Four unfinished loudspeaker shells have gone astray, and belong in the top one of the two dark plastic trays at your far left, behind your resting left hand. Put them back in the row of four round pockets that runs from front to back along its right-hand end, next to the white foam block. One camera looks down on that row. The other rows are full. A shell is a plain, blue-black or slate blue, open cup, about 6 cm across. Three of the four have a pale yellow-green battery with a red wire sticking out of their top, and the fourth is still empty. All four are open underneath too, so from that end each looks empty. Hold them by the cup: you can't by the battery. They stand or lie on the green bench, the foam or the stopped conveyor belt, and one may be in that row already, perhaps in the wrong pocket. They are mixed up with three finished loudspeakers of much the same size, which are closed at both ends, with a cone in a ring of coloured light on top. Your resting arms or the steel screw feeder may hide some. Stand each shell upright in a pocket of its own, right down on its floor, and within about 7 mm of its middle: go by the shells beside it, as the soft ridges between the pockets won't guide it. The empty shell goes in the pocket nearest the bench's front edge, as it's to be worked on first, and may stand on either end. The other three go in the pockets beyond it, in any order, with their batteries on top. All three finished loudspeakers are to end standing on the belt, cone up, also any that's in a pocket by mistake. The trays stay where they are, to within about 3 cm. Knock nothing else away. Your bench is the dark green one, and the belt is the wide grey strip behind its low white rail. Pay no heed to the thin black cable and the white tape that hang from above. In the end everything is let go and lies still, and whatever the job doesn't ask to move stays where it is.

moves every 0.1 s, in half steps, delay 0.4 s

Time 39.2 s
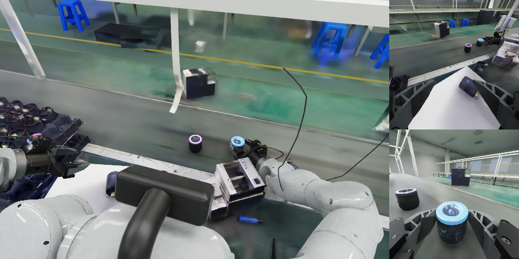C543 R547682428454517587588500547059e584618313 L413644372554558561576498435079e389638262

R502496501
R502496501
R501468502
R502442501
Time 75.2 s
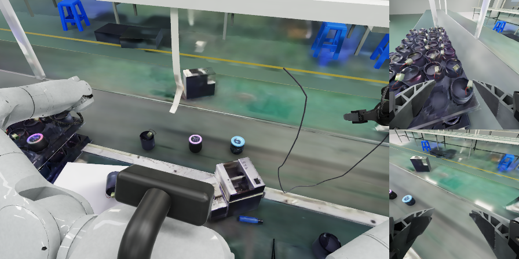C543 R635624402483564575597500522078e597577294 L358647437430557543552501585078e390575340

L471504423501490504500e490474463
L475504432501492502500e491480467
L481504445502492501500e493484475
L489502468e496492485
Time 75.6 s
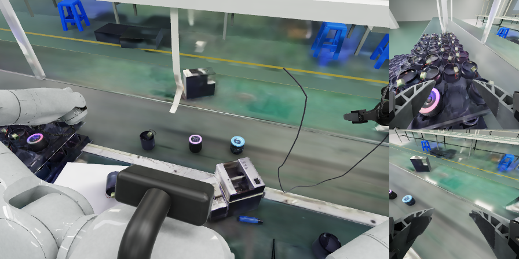C543 R635624402483564575597500522078e597577294 L353646425425552541548501588078e388568333

L499502488e498496492
hold
hold
hold
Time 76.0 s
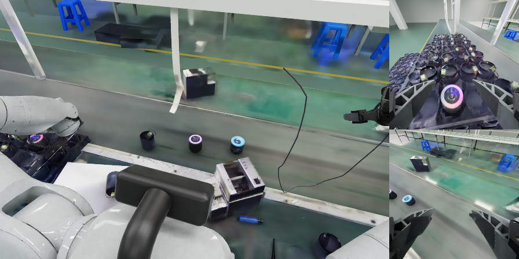C543 R635624402483564575597500522078e597577294 L347647410421550536542500591078e386564327

hold
L501510502500500500495
L499520502500500500495
L499522502
L501520502
L501518502
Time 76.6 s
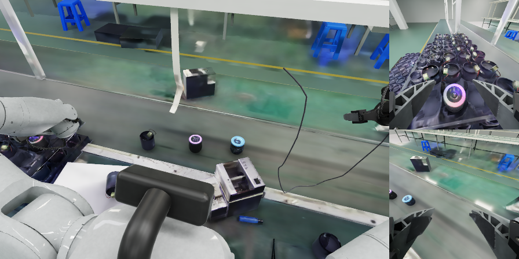C543 R635624402483564575597500522078e597577294 L347648409421550536542500591077e386564327

L500520500
L500518500
L500516500
L500514500
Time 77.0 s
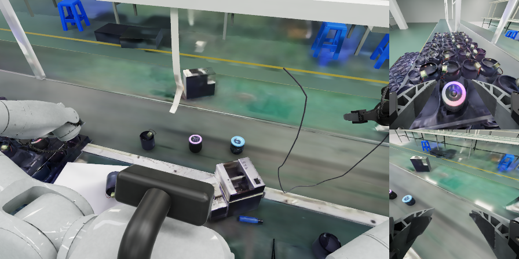C543 R635624402483564575597500522078e597577294 L347651409421550536542500591074e386566328

L500512500
L500512500
L501510502
L501510502
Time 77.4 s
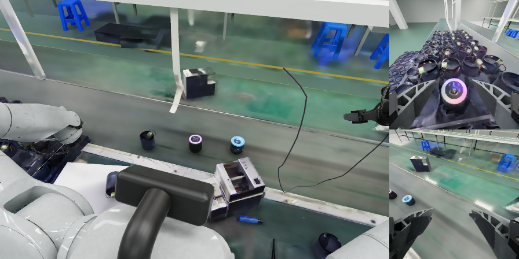C543 R635624402483564575597500522078e597577294 L347655409421550536542500591074e385568329

L500510500
L500508500
L500508500
L501506502
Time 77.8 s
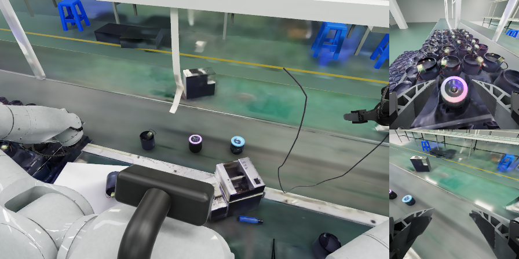C543 R635624402483564575597500522078e597577294 L347657409421550536542500591074e385569330

L500508500
L500508500
L500508500
L501506502
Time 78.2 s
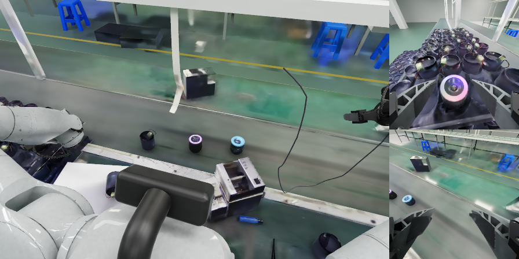C543 R635624402483564575597500522078e597577294 L347658409421550536542500591074e385570331

L500506500
L500508500
L500508500
L500506500
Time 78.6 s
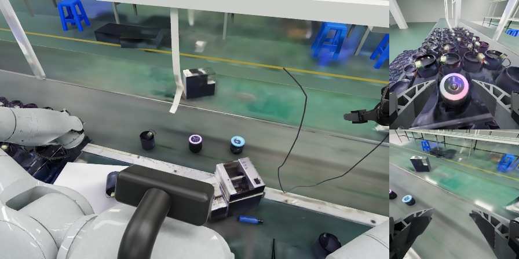C543 R635624402483564575597500522078e597577294 L347659409421550536542500591074e385571331

L498504501500500500460
L498502501500500500460
L501500502500500500460
L500502500499500498460
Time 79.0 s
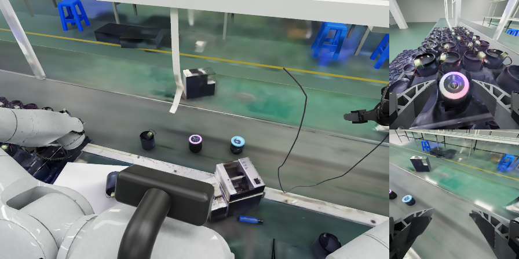C543 R635624402483564575597500522078e597577294 L347661409421550536542500591074e385572332

L500502500499500498460
L500500500500500500460
hold
hold
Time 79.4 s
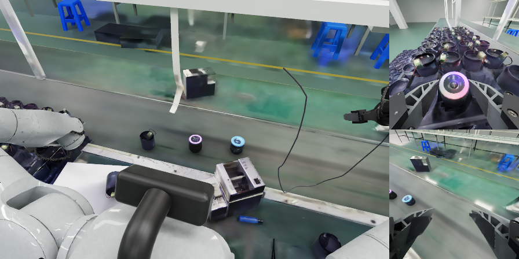C543 R635624402483564575597500522078e597577294 L347661409421550536542500591058e385572332

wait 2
L500482500
L500464500
L501444502
L500436500
L498456501
L498484501
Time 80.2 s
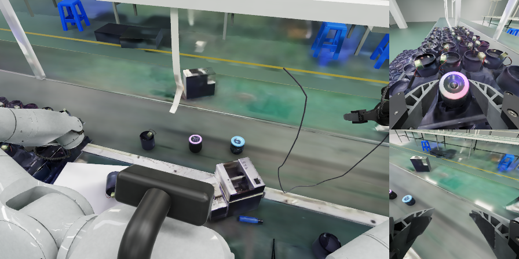C543 R635624402483564575597500522078e597577294 L347659409421550536542500591058e385570331

hold
hold
hold
L512496513500510500490e499496496
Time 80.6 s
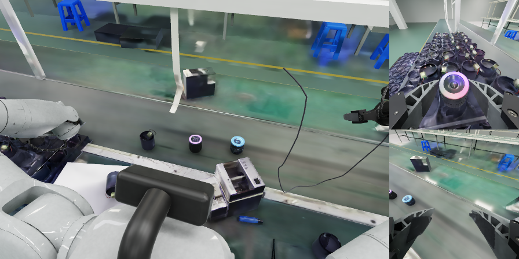C543 R635624402483564575597500522078e597577294 L347650410421550537542500591058e386565328

L550488553500536500490e500492492
L596476588502562501490e503484487
L630474589502572499490e504482484
L630480566499566498490e502484483
L591486537500544500490e501490489
L536494511500516500490e501496496
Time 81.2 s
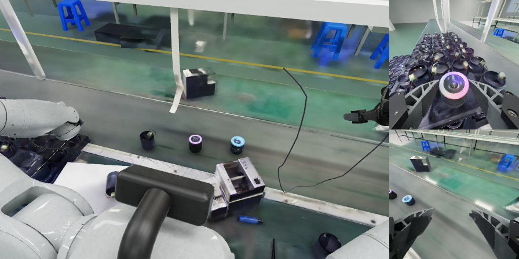C543 R635624402483564575597500522078e597577294 L355648418429550550558500581058e386564326

L506498500
hold
hold
hold
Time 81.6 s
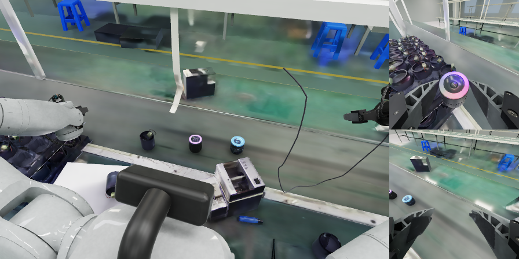C543 R635624402483564575597500522078e597577294 L376645429454550574585500553058e386561324

L506502509501504502490e502502506
L526512526501512502490e500512516
L550528547501524502490e500526529
L570544558502534499490e498538538
L580556559502538499490e497550542
L581566553500538500490e496558540
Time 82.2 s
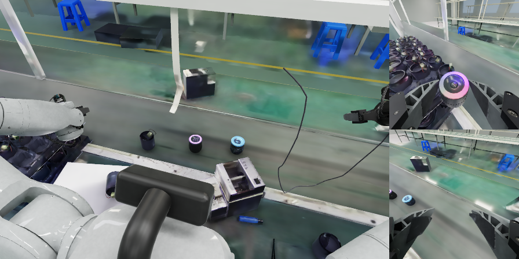C543 R635624402483564575597500522078e597577294 L377645430455550574586500552058e386561324

L574574544499538498490e495562535
L560574531498534499490e493562527
L542572518498528499490e493558519
L529562509498524499490e492550510
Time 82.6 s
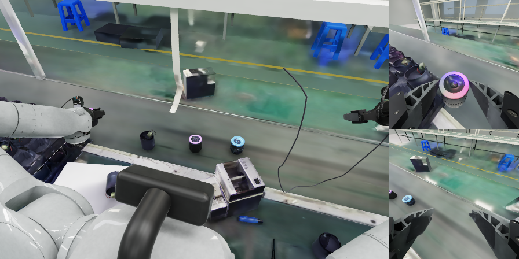C543 R635624402483564575597500522078e597577294 L393654442476548584596500527058e386570332

L515550500498518501490e493538504
L506528500500508500490e494524502
L500510500e498510501
hold
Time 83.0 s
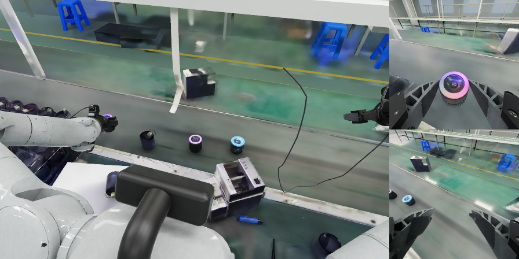C543 R635624402483564575597500522078e597577294 L405667448496549587600500505058e385581337

hold
hold
hold
L499506502
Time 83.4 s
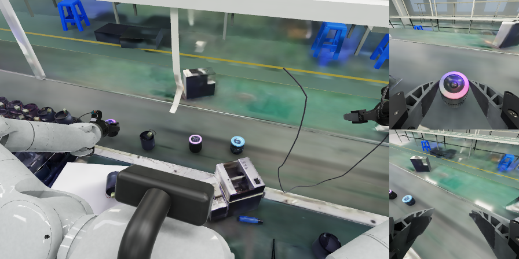C543 R635624402483564575597500522078e597577294 L407674448503550586600500497058e384586338

L501512502
L500518500
L502516501
L500514500
L502512499
L500510500
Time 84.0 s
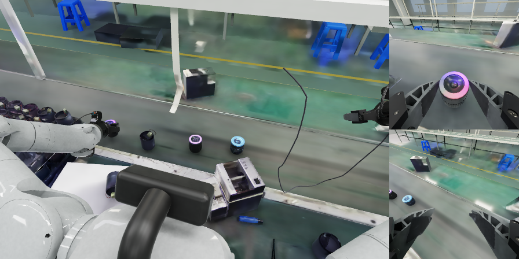C543 R635624402483564575597500522078e597577294 L407675448503550587600500497058e384587338

L502510501
L501508502
L502508501
L502508499
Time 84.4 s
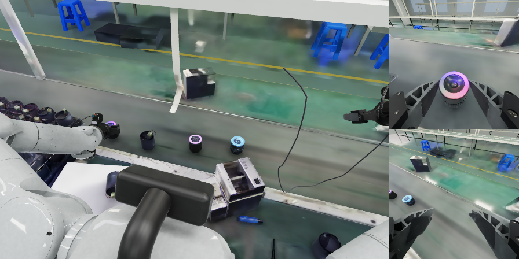C543 R635624402483564575597500522078e597577294 L407678448503550587600500497058e385588340

L502506499
L500506500
L501506502
L502508501
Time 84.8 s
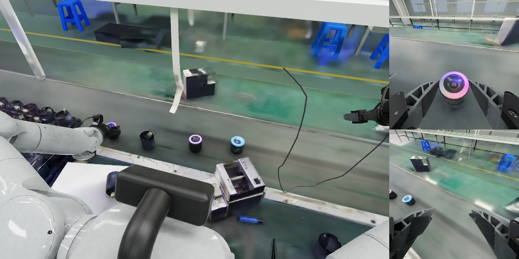C543 R635624402483564575597500522078e597577294 L407680448503550587600500497058e386588341

L502506501
L502506499
L500506500
L500508500
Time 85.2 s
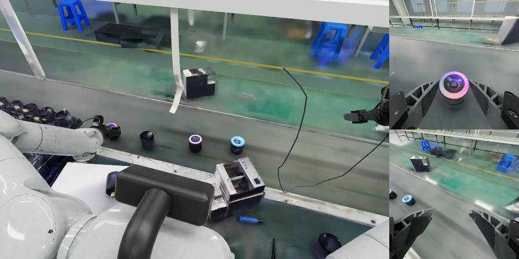C543 R635624402483564575597500522078e597577294 L407681448503550587600500497058e387589342

L501510498
L501512496
L501512496
L500512494
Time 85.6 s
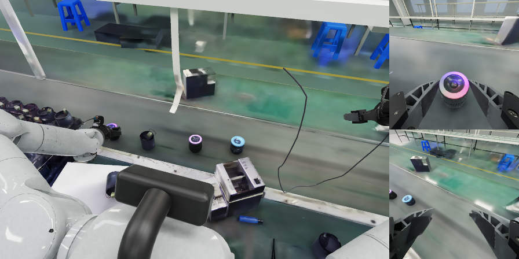C543 R635624402483564575597500522078e597577294 L407681449503549587600500497058e387589342

L500512492
L500512492
L500512492
L500510494
